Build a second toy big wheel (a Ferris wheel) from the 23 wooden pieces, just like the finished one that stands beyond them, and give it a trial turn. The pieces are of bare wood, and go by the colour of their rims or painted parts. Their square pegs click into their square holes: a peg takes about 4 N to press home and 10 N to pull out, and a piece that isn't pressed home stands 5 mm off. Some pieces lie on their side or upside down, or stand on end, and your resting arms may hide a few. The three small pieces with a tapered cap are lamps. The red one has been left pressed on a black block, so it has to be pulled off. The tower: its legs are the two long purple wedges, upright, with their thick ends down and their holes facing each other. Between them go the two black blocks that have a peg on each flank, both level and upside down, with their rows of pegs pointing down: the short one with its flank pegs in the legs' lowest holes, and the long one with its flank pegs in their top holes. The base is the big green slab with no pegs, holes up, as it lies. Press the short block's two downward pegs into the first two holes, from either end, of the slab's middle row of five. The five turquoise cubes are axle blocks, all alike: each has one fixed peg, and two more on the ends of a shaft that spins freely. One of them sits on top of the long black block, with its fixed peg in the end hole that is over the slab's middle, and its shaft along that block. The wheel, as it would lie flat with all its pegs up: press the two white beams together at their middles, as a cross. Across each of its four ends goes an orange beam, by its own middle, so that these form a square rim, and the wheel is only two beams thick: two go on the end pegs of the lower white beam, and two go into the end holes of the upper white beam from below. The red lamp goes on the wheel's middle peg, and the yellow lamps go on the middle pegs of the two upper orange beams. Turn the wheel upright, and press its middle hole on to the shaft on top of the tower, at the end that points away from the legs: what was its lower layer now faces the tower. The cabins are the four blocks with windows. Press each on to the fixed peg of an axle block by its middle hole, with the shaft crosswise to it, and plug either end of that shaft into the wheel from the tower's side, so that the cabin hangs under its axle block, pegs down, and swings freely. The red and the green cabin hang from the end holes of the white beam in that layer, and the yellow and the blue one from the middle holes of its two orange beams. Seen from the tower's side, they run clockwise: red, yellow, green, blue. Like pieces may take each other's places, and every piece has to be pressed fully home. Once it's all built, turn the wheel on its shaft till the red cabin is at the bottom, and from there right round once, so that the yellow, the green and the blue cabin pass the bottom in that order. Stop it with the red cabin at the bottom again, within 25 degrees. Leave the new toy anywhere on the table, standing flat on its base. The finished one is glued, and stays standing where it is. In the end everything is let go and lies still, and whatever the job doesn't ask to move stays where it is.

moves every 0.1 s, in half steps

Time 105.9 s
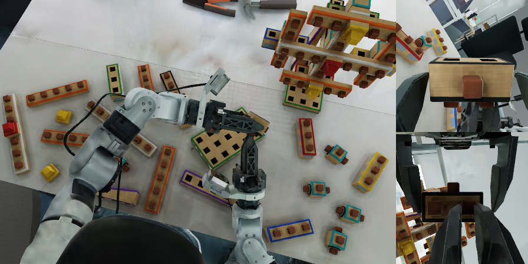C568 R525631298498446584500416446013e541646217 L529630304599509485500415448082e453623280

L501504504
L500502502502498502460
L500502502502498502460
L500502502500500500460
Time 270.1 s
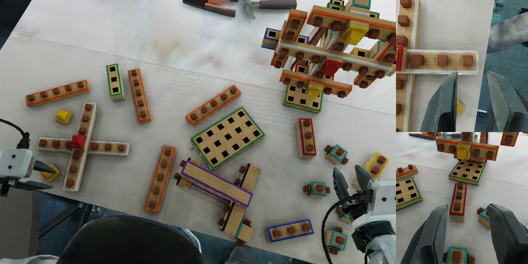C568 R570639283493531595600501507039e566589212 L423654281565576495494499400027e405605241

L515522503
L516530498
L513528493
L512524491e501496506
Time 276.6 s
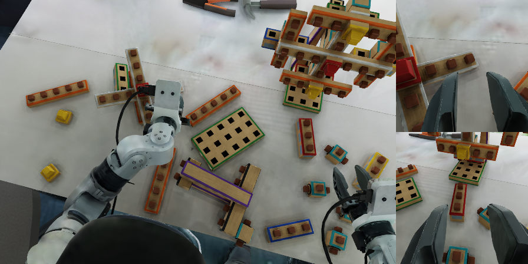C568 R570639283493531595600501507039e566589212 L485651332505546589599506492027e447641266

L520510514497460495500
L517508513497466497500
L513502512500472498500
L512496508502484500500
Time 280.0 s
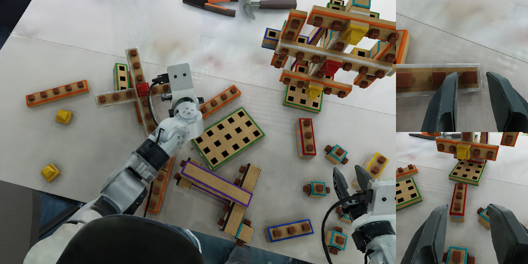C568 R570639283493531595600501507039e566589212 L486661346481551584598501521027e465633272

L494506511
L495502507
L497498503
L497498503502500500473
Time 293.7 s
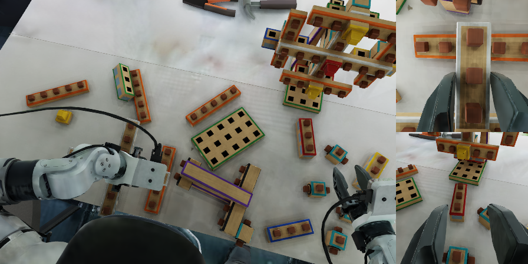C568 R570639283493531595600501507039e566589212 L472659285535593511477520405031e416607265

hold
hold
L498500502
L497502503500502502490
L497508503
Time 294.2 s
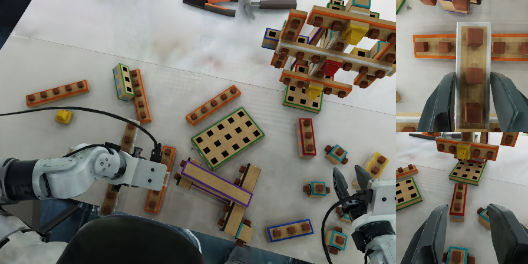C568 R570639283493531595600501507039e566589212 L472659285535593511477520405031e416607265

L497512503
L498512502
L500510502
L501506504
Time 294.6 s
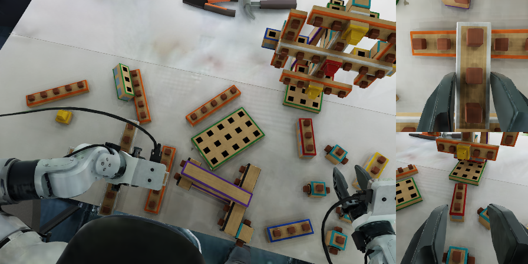C568 R570639283493531595600501507039e566589212 L471660286534593511477520405031e416607265

L499504504
L497504505
L497504505
L495504507
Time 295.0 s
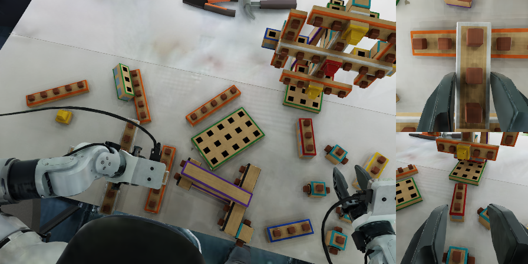C568 R570639283493531595600501507039e566589212 L471661286535593511477520405031e416607265

L493502508
L493502506
L495502505
L497502503
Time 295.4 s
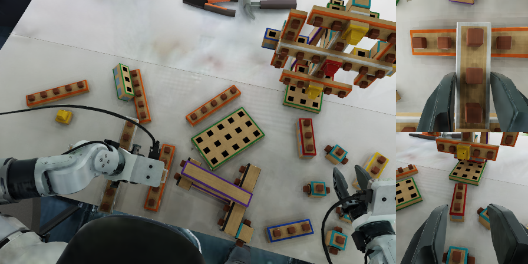C568 R570639283493531595600501507039e566589212 L471661287535593511477520405031e415607264

L497504503
L498506502490500494490
L497508503479500488490
L498508502471500482490
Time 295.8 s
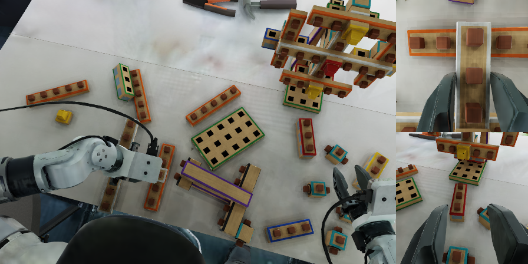C568 R570639283493531595600501507039e566589212 L470662288538592507477516404031e415607264

L498508502469498480490
L498506502469500480490
L501504504471500480490
L506500499482500485490
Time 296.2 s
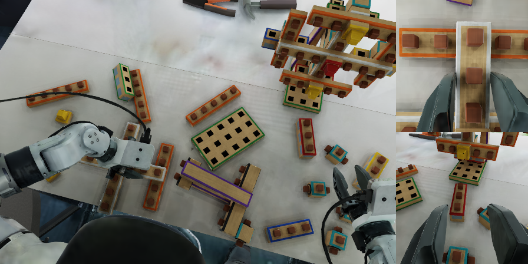C568 R570639283493531595600501507039e566589212 L469664289547587490479501402031e415609263

L507498494492500493490
L507496494
L507498494
L505498497
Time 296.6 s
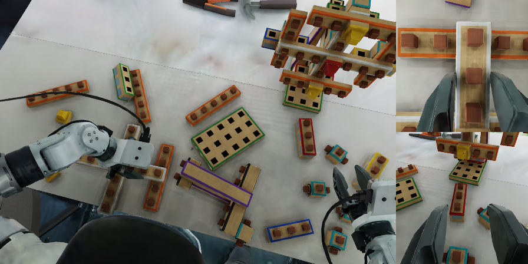C568 R570639283493531595600501507039e566589212 L470664288549586488479498402031e415609263

L505496497
L505496497
L505496497
L506498499
L504498499
L502498500
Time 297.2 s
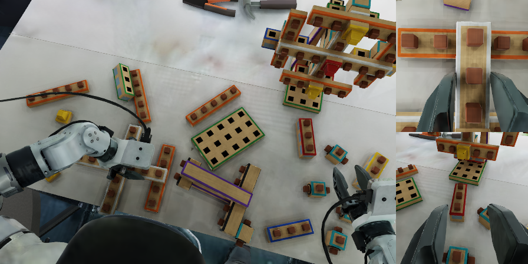C568 R570639283493531595600501507039e566589212 L470664288550586487479498402031e415609263

hold
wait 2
L498504500
L498506498
L496512499498498502490
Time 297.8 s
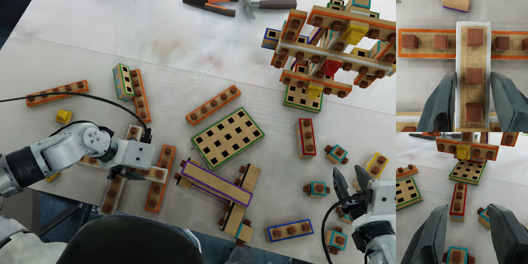C568 R570639283493531595600501507039e566589212 L471664288550585487478498402031e415609263

L492516500497496505490
L489520498497496507490
L487522497496496509490
L487524497496496509490
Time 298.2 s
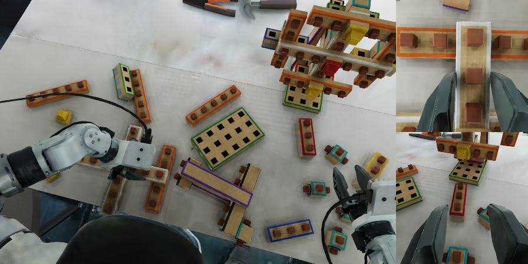C568 R570639283493531595600501507039e566589212 L471664288550586487479497402031e415610264

L487522497495496507490
L489518494497496505490
L495510497498498502490
L502502498500502498490
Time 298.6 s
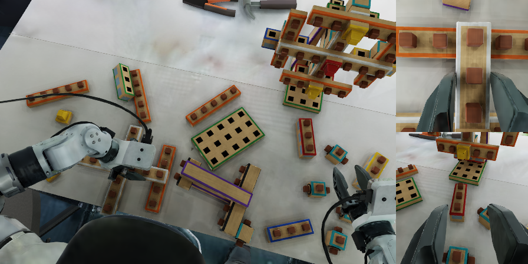C568 R570639283493531595600501507039e566589212 L471665288550586487479497402031e415610264

hold
L498504498
L495506497
L495508497
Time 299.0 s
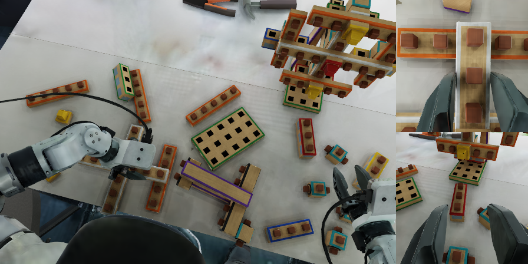C568 R570639283493531595600501507039e566589212 L471664288551585487478498402031e415610264

L493508497
L493508497
L495508497
L496506499
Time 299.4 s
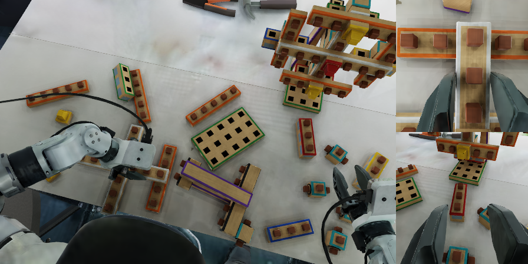C568 R570639283493531595600501507039e566589212 L471664288551585487478498402031e415610264

L496506499
L497504497
L497504497
L498504498
L498502500500498502525
L498500500500500500525
L500492500500500500520
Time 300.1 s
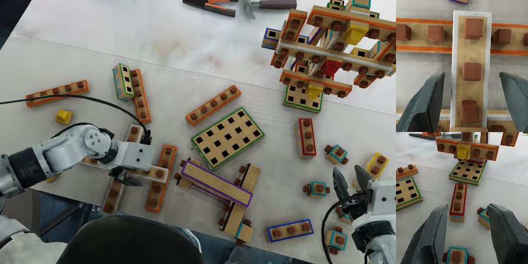C568 R570639283493531595600501507039e566589212 L470666287549586486480496402053e415610263

L507476505503502495500
L510454518507496494500
L517432531510490492500
L524440554516478488500
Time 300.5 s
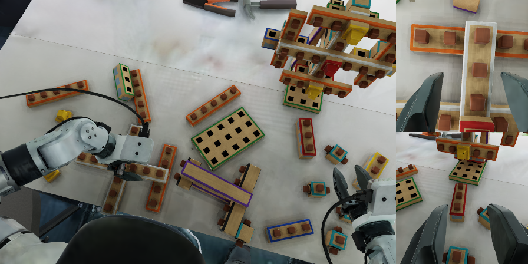C568 R570639283493531595600501507039e566589212 L470660291551586492484500401055e415608264

L530460569518468488500
L532474581519462485500
L532474587522460487500
L528474588522460487500
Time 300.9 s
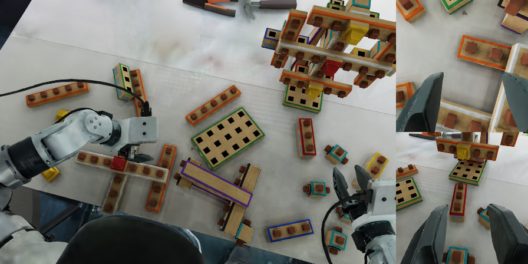C568 R570639283493531595600501507039e566589212 L475657303555583511507509401055e417610267

L526472589524460487500
L523470585521460485500
L520468582519458485500
L516466574515458486500
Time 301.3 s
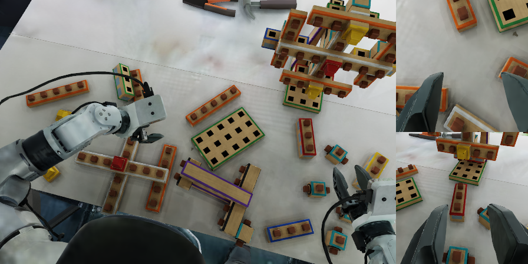C568 R570639283493531595600501507039e566589212 L478656316553578533532517407055e422614270

L511466569512456487500
L503464561509456486500
L500464555505456485500
L494464548503456485500
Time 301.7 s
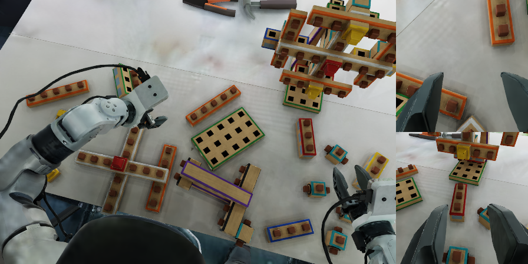C568 R570639283493531595600501507039e566589212 L477654325546575548556517419055e426617272

L493468543499458486500
L493464541499458486500
L492464539498458484500
L490462537498458484500
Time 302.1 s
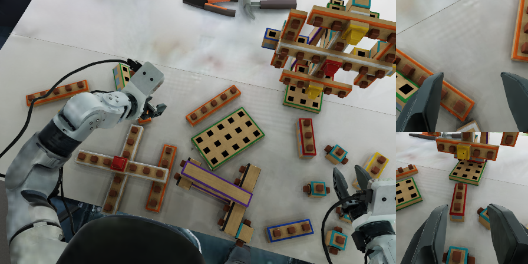C568 R570639283493531595600501507039e566589212 L474652331536574556576511436055e430620274

L490462537498458484500
L492464537498458484500
L492464537498456484500
L490464537498456484500
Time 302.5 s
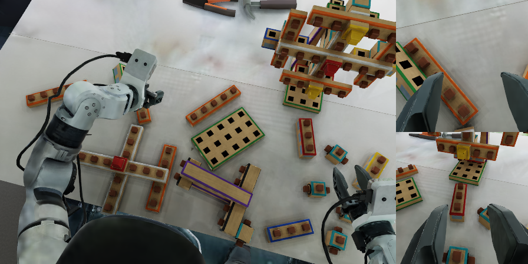C568 R570639283493531595600501507039e566589212 L471650336525575561591503459055e436622276

L489464535498458484500
L488468531497458486500
L492472528495458487500
L492482520491458488500e523486513
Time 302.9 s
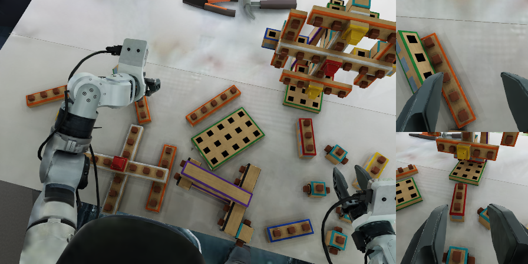C568 R570639283493531595600501507039e566589212 L468648340512578562599497484055e441622278

L488490513488460490500e521486510
L491504498484462493500
L491514488480466494500
L494518481478470495500
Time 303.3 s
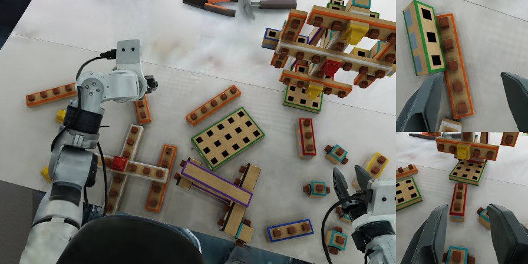C568 R570639283493531595600501507039e566589212 L464653339500585553600496507055e444622279

L493520479479474497500
L498518480483480498500
L501510485487486497500
L504504491491490498500
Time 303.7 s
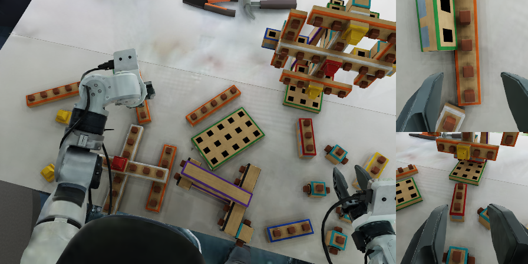C568 R570639283493531595600501507039e566589212 L462659334494591540598498520055e446624279

L505500495493492497500
L507498496495492497500e519502502
L507498496497494497500e518504500
L504496499498494498500
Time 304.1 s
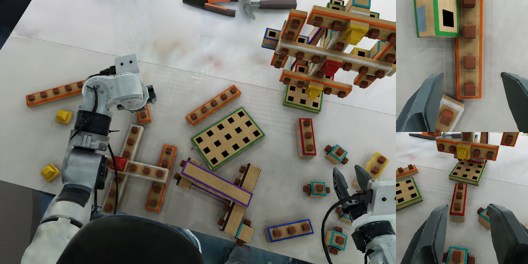C568 R570639283493531595600501507039e566589212 L462662332493594534597498524055e448625279

L496494501498494500500
L502494502500496500500
L508486507
L510484510
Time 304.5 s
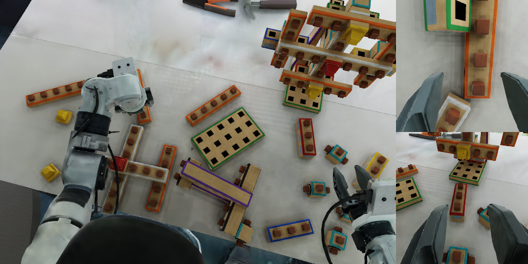C568 R570639283493531595600501507039e566589212 L460663331491595530596500527055e448625278

L511482512506500499500
L511482512506500499500
L511482512506500499500
L508486508
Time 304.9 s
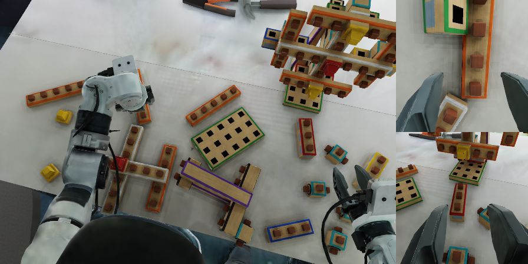C568 R570639283493531595600501507039e566589212 L461662331491595531596500528055e449625279

L505490505
L505492503
L505496503
hold
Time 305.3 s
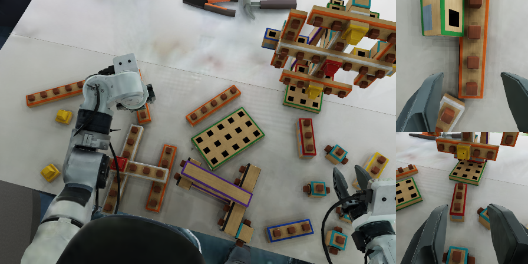C568 R570639283493531595600501507039e566589212 L462661332491594533596499527055e449624279

hold
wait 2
L499514506
L499524513500502502500
L495528513
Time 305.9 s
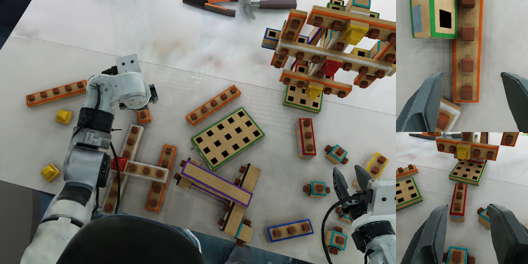C568 R570639283493531595600501507039e566589212 L463663333493594533597498526055e450623279

L490522510
L490518508
L492516508
L492516508
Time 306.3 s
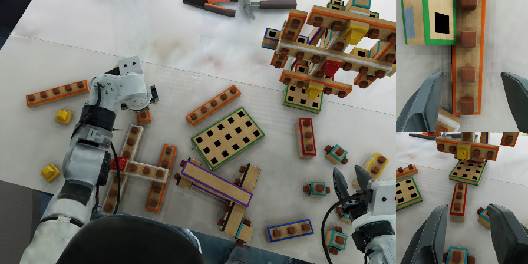C568 R570639283493531595600501507039e566589212 L463667334492594533597499526055e450622280

L489516507
L489516507
L491512506
L491506504
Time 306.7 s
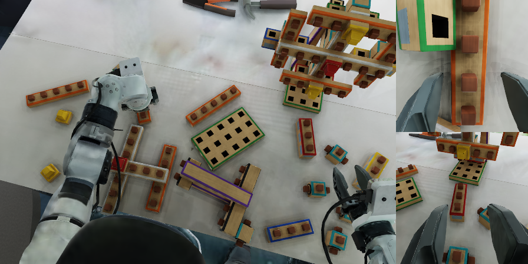C568 R570639283493531595600501507039e566589212 L462669335492594533597499526055e451620281

L492502502
L494500501500498502460
L494500501500498502460
L494500501500498502460
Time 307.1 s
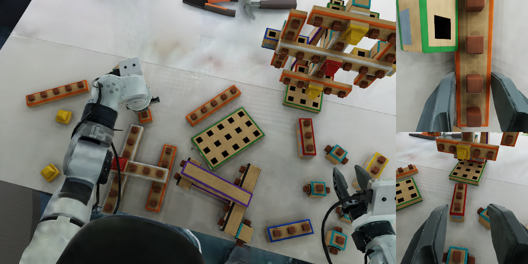C568 R570639283493531595600501507039e566589212 L462670335491594533596500527031e451620281

L496500501500500500470
L496500501500500500470
L498500500500500500470
hold
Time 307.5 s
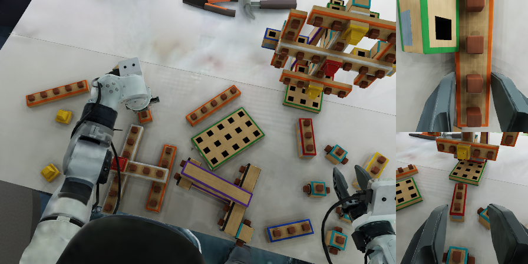C568 R570639283493531595600501507039e566589212 L462670335491594533596500527031e451620281

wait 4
L511498504
L522496505
L526478507
L526464505
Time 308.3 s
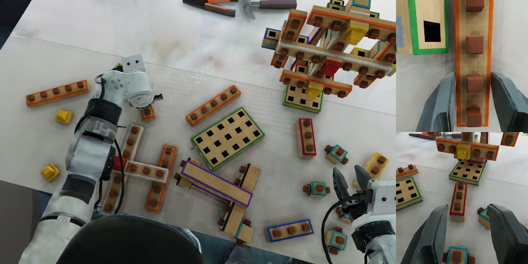C568 R570639283493531595600501507039e566589212 L464667337490594533596500527031e453617282

L512456499502514500490
L505460493502526498490
L498464492507540494490
L494468491507544494490
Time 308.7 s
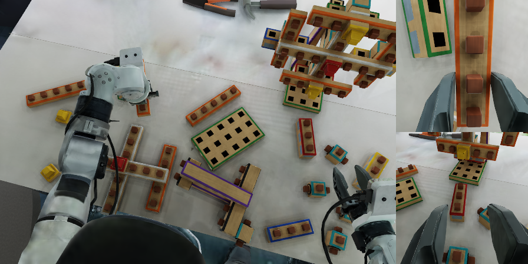C568 R570639283493531595600501507039e566589212 L463660336495593536599500512031e449617282

L492474490507548494490
L495476489507548494490
L491482486507548496490
L489482486508548498490
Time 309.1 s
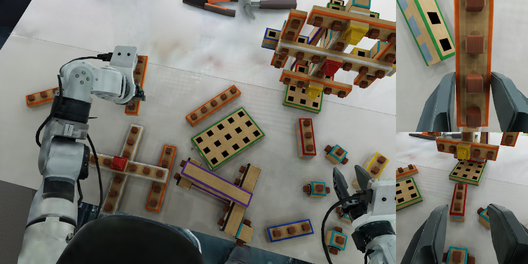C568 R570639283493531595600501507039e566589212 L460656335509591540599497484031e441616280

L489482486506548499490
L489484486506546499490
L487484487506546499490e448460485
L491482488507548496490e451456482
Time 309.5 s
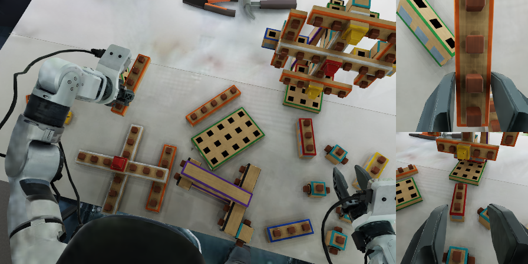C568 R570639283493531595600501507039e566589212 L456651333520589541591499458031e432611278

L491490486503548497490
L492500483502548498490
L483502487502546500490
L477506489502546502490
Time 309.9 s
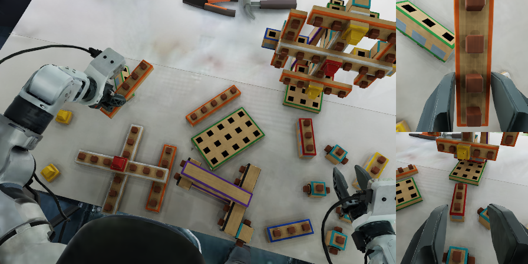C568 R570639283493531595600501507039e566589212 L453651330531589534576498435031e426605275

L473514488501546504490
L469520488501546506490
L464528487497546507490
L458536487496544509490
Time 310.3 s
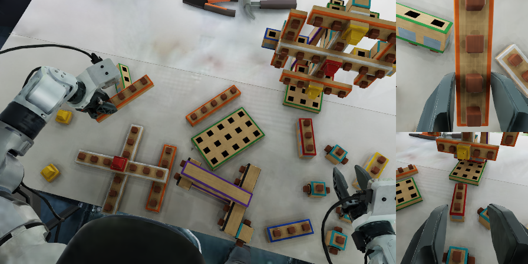C568 R570639283493531595600501507039e566589212 L448655326536591522554499416031e423605273

L456538487496538509490
L462534488498534509490
L471528490497528507490
L480524494499520504490
